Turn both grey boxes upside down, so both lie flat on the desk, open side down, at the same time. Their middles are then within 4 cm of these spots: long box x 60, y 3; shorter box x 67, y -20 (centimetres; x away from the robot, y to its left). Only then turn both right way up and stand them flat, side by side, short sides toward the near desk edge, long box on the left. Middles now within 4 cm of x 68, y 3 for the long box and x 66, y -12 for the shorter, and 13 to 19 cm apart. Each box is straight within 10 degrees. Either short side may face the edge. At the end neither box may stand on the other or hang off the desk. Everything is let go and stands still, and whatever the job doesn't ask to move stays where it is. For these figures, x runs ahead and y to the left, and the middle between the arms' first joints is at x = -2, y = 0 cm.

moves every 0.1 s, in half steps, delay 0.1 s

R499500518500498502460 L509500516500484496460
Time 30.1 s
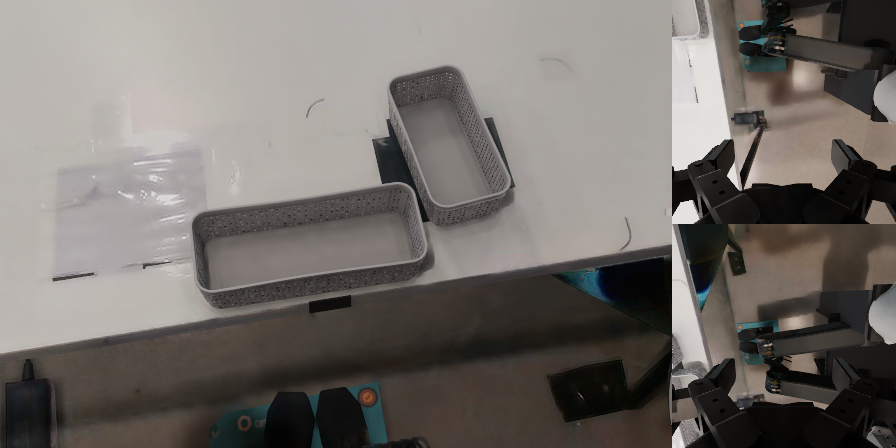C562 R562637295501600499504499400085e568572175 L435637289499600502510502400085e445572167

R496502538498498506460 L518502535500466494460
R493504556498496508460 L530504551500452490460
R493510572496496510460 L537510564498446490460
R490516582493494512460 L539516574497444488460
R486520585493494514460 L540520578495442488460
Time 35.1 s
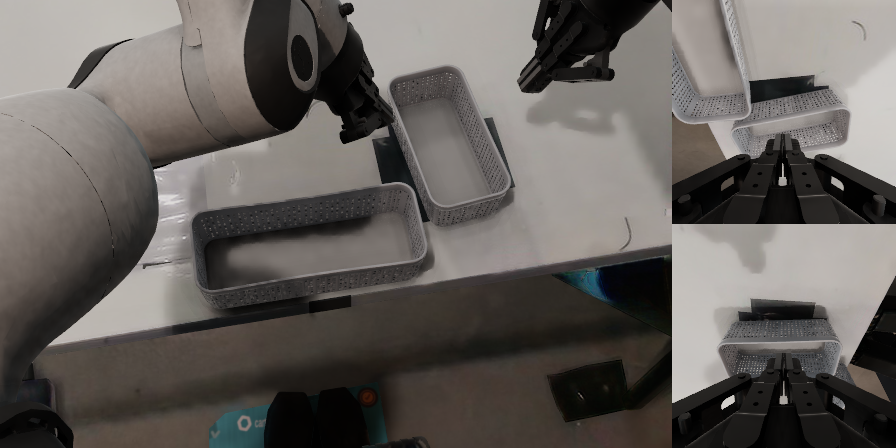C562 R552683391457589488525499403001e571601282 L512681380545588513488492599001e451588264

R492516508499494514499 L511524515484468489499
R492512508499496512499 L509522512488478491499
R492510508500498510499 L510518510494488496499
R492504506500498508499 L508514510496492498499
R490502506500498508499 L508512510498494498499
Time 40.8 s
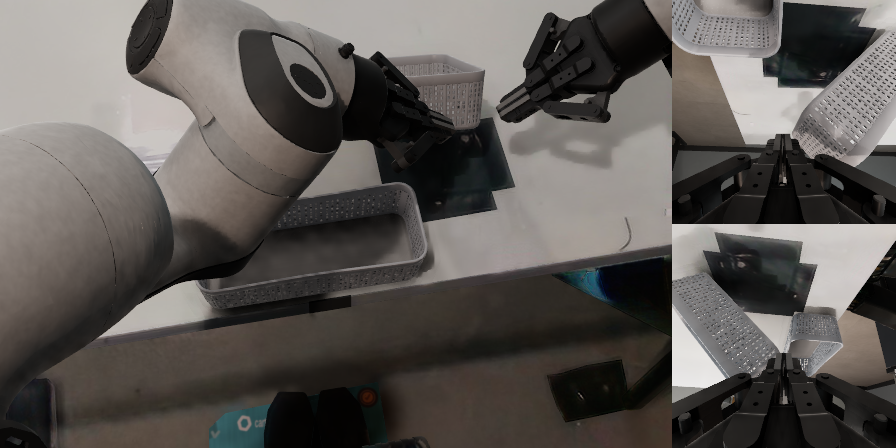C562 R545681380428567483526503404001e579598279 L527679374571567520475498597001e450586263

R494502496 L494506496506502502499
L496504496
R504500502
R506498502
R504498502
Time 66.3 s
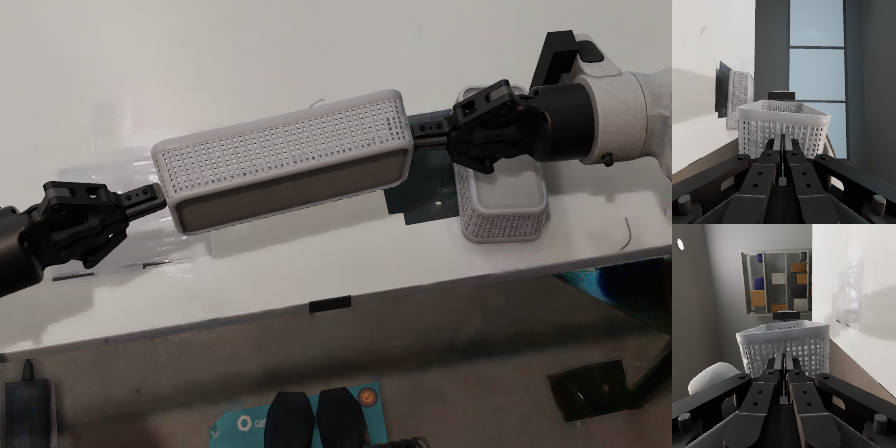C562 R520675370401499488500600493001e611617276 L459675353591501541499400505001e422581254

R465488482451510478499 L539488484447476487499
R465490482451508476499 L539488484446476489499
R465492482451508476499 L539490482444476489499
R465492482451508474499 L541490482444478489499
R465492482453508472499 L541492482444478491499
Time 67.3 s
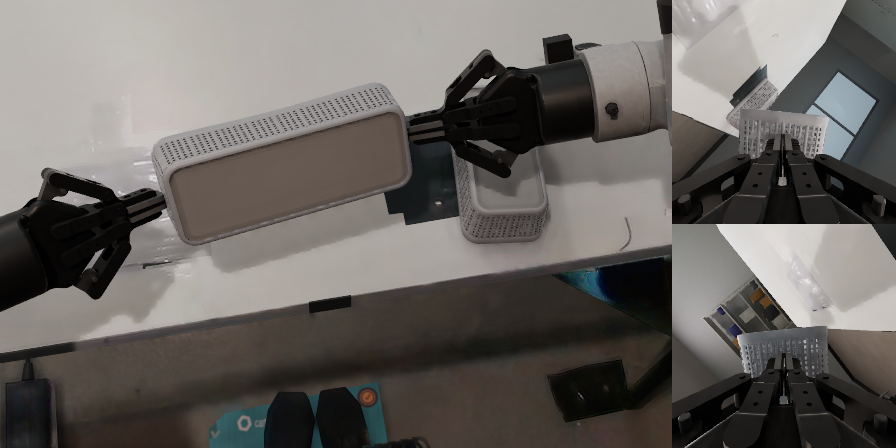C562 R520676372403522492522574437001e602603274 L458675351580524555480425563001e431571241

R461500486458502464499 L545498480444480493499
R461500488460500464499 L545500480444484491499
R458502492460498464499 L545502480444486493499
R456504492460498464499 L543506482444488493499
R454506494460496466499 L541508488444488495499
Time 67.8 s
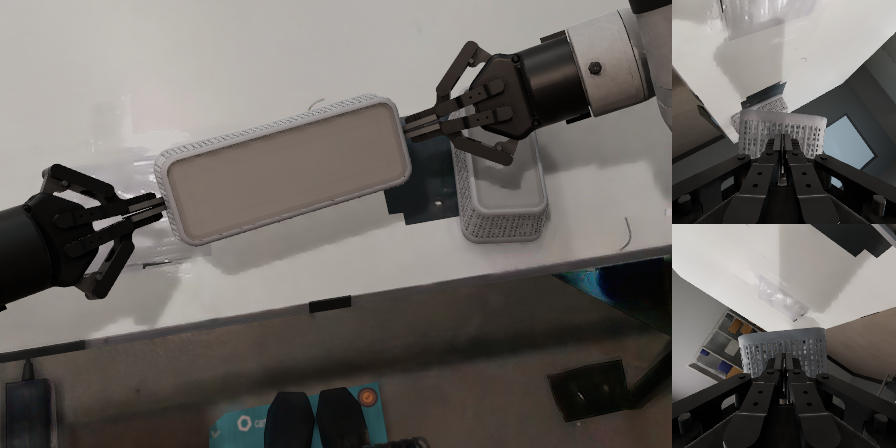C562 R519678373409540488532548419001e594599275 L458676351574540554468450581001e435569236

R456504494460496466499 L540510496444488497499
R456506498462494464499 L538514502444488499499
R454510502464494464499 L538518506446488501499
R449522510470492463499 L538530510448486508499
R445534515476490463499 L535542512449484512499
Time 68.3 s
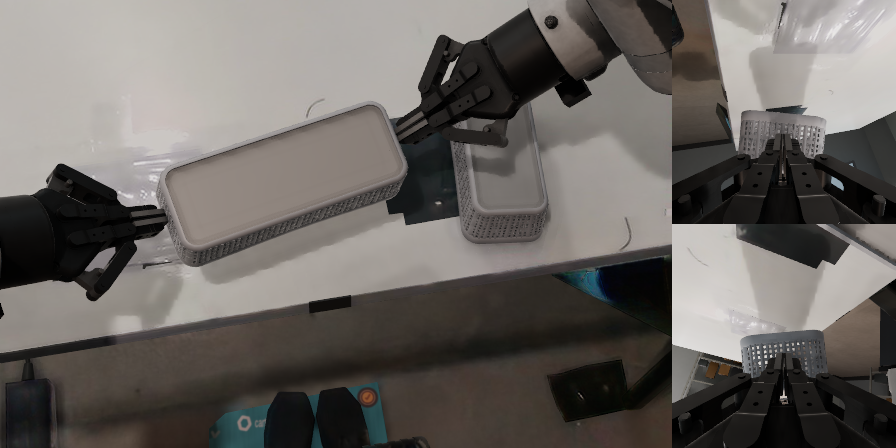C562 R518682375423560476541517411001e584601280 L458680349570557543461481590001e436568235

R441554523486488463499 L535562516455482520499
R439568527494488464499 L535578518461482524499
R439572523499488470499 L537584520469484523499
R443568517501490478499 L539582518475488521499
R448542508500494492499 L541558518483492511499
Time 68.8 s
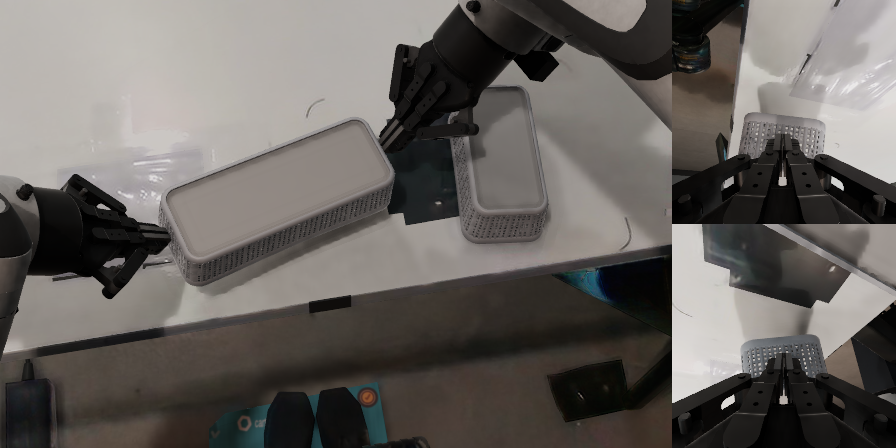C562 R515694379446578469549500413001e573609286 L457691349556577532453497588001e438570239

R452530504500496498499 L541548520490494508499
R454524500502498500499 L541538520492494506499
R454514498 L541526520496496504499
R452516496 L541526520
R452516494500500504499 L539524518498496502499
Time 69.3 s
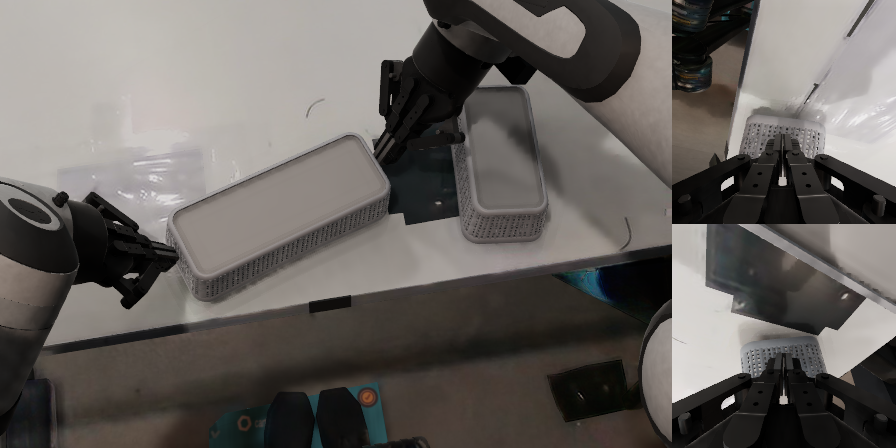C562 R515702381454583469552497415001e569613288 L457700349549583528450500587001e439573245

R452512494 L539518518
R452514492 L539518520
R454516492500500506499 L539516520498498500499
R454514492500500506499 L539512520
R454518490498500506499 L539514520
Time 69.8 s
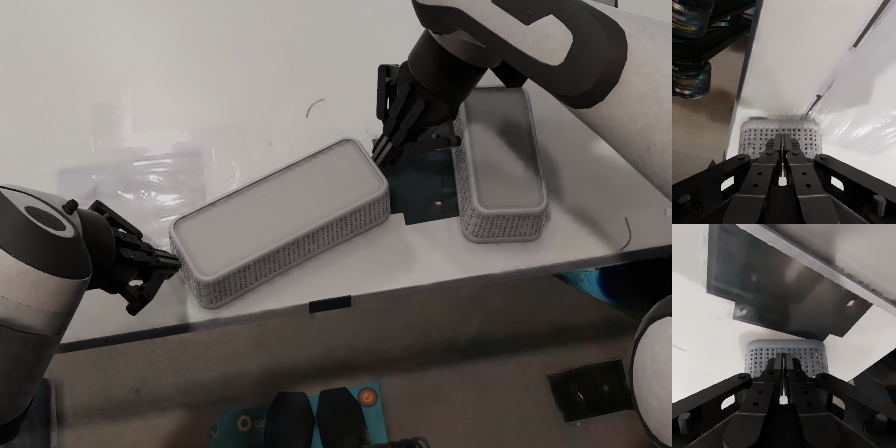C562 R514704382455584470552497415001e568614289 L457703349547584527450500586001e439574247

R454524490498500508499 L539514522
R456528490498500508499 L541514522
R456528490498500508499 L541514520
R456526490498500508499 L541514520
R456526490498500508499 L541514520
R456526490498500508499 L541514520
R456526490498500508499 L541514520
R456526490498500508499 L541514520
R456526490498500508499 L541514520
R456526490498500508499 L541514520
R478516499502500504499 L522508511500496500499
R500506508504502500499 L504502502500496502499
R513496515 L492492492
R527484519 L481480483
R527454519504504502499 L479452481500498504499
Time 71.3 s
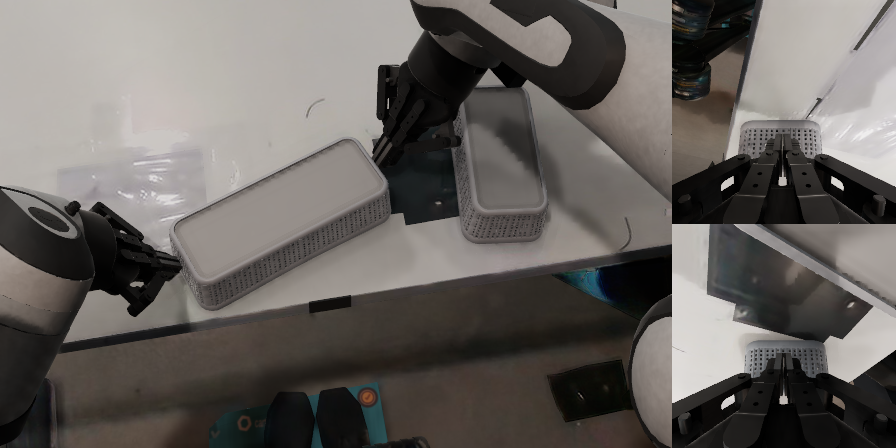C562 R515705382456585471552497415001e568614289 L457704349547584527450500586001e439574247

R523426517504506502499 L479422481500502504499
R514416509502522500499 L487414481500516506499
R506416498500538498499 L495416482502530508499
R497424486498548498499 L501430488502540510499
R491434472498554498499 L504444496502544510499
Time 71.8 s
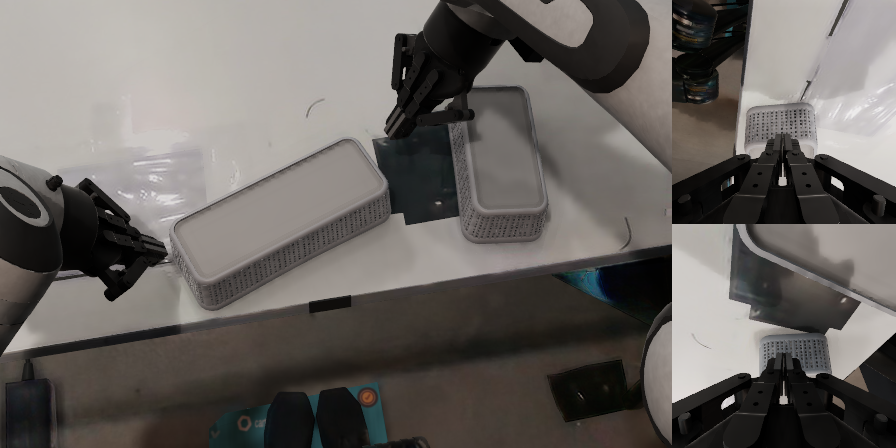C562 R518696386455586477543498410001e568610287 L455694348546586522460498592001e439571242

R492448458498556496499 L508456508502548510499
R492454450498558496499 L511462517504550510499
R493460440498560494499 L515468527506552510499
R493464434498560494499 L518476535506554510499
R491468428498560494499 L526486545506556510499
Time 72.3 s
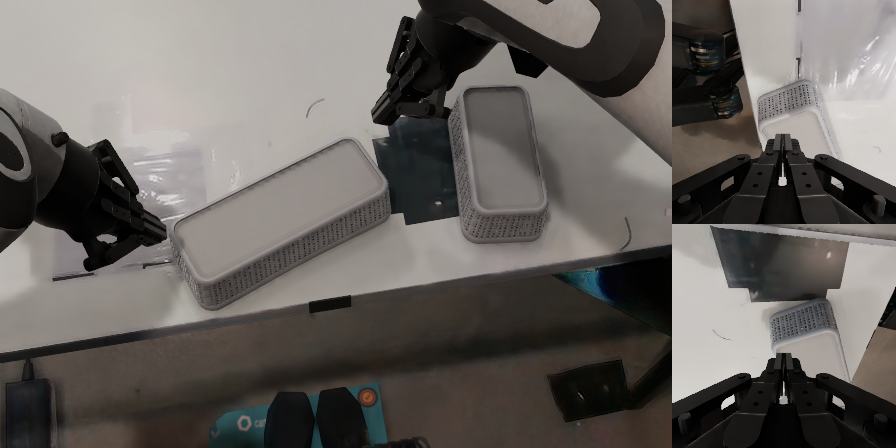C562 R513687384453588491511496401001e568595278 L457684349544589508490495599001e439570241

R488472421498560492499 L531494554504556510499
R484476417498560492499 L537500562504556508499
R482480415500560492499 L541502566504556508499
R480484411500560492499 L545506572504558508499
R480488409500560492499 L547506574504558508499
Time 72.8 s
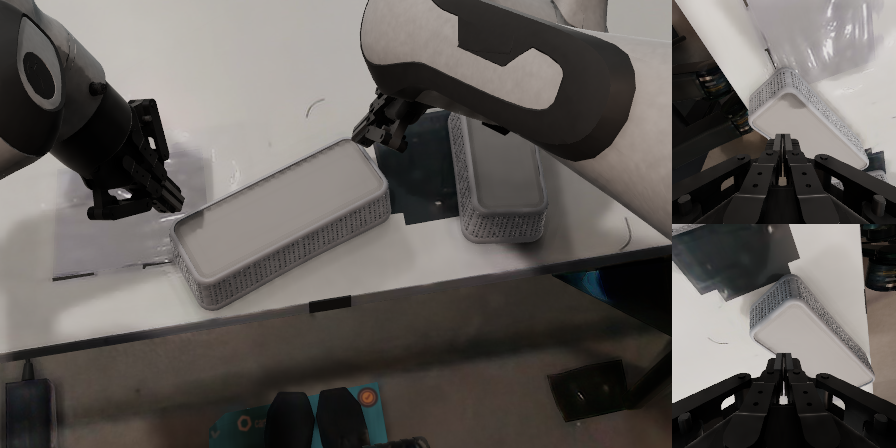C562 R508684375457590505476494403001e564582266 L461681356537593495525495597001e440575249

R482492405500560492499 L550508578504558506499
R482494405500560492499 L550508580504558506499
R484496407500560492499 L550512580504558506499
R490498413502556492499 L548512576504554504499
R501498432502542492499 L539510562504542502499
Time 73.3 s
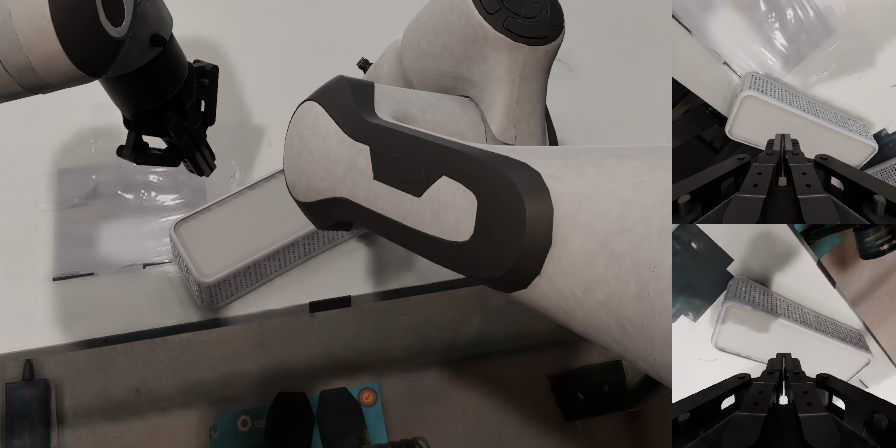C562 R500684361466592517443494418001e558574254 L468681366526595485557498582001e442585261

R507498440502538492499 L535510556504538500499
R510498450502536494499 L530508547504534500499
R510498458504534494499 L526506543502534500499
R508498460504528496499 L526504539502528498499
R508498462504524496499 L524504535502526498499
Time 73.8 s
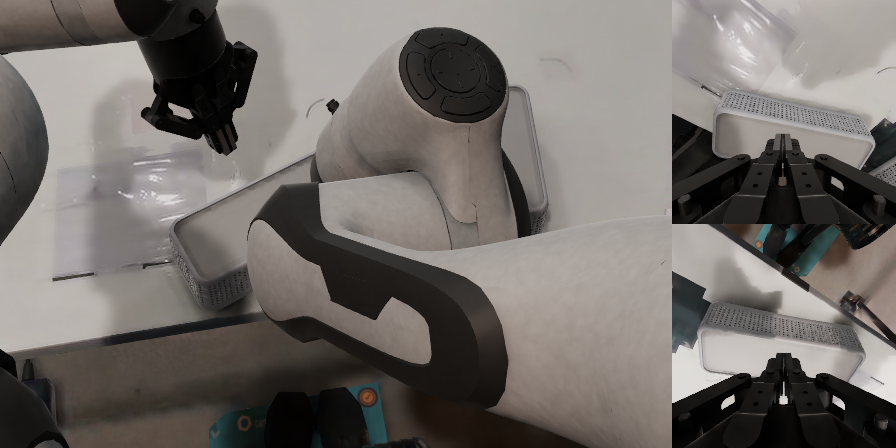C562 R497685353474594524426497433001e555571247 L472683374518597481573500568001e445594270

R510496466504524496499 L524504533504526498499
R512496469504524496499 L523504529504526498499
R510496468504524498499 L523504527504528498499
R508496468502524498499 L523504527502526498499
R509496472504518498499 L521504523502520496499
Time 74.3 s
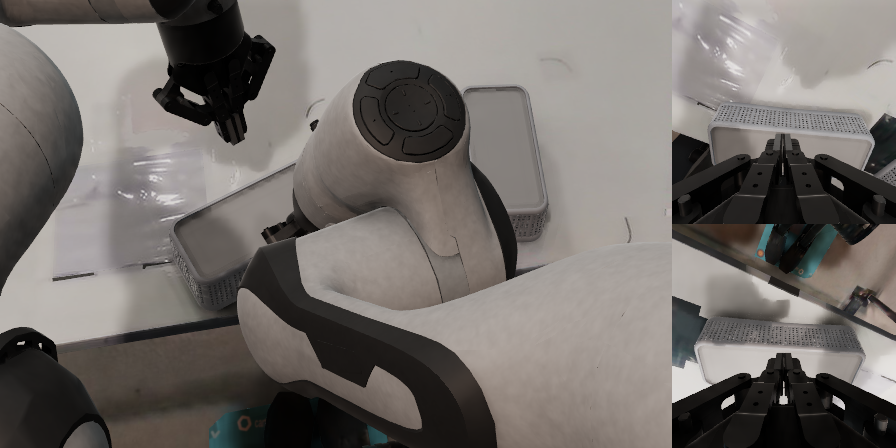C562 R495686350481594526417499444001e554570245 L474684377512597479582502558001e447600274

R513494479504512500499 L519502521502514494499
R515492483504508500499 L515502517502510494499
R517490485504504500499 L511500513502508494499
R517490485 L512498511502506494499
R515490485 L512498509502506494499
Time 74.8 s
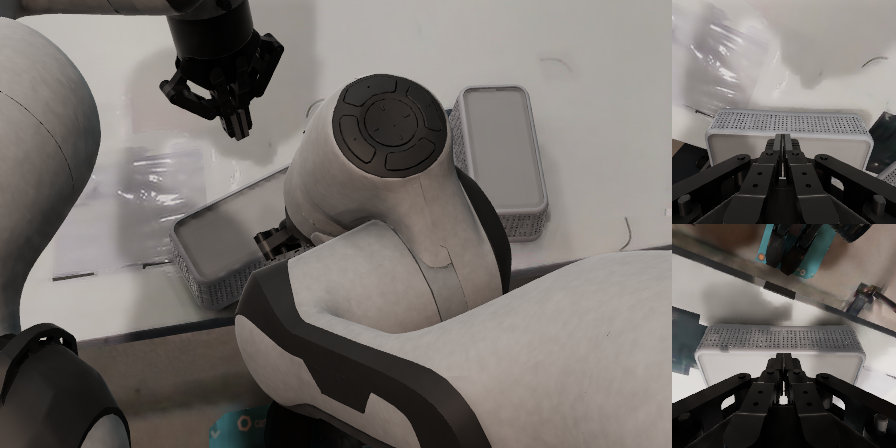C562 R495686349483595527414499448001e553570244 L475685379510597479585503553001e449603276

R513492485 L512498507500504494499
R509494486 L508500504500504494499
R504496492 L504500504
hold
hold
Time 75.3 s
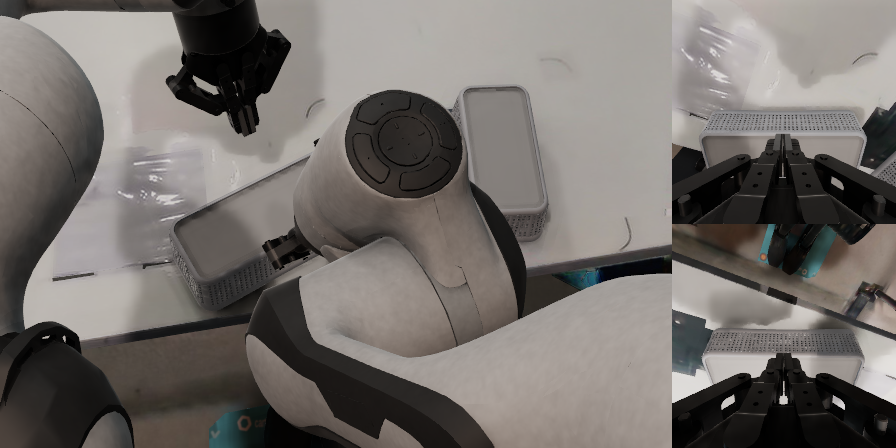C562 R497685346483594529414500449001e554569241 L477685380511597479586501551001e449604276

R498504506
R498504506
R498504506 L504498496
R498504506 L504500496
R496504506 L502500496
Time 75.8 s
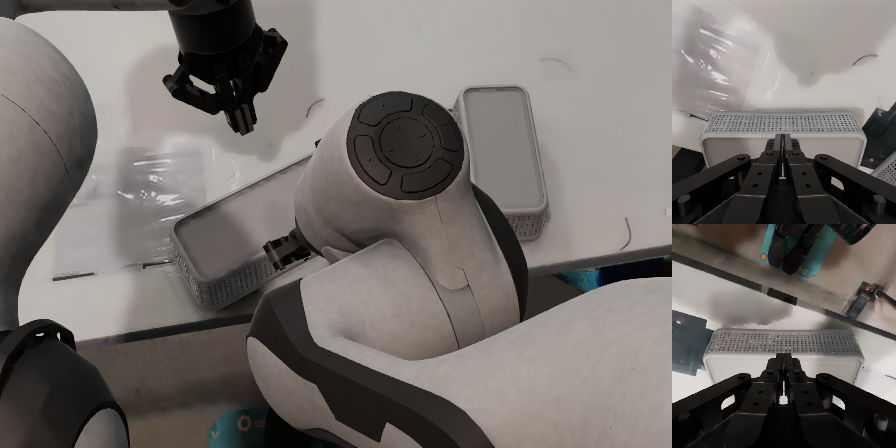C562 R497685346483594529414500449001e554569241 L477685380512597479586500551001e448604277

R496504506
R496504506
R496504506
R496504506
R496504506
R496504506
R496504506
R498502504
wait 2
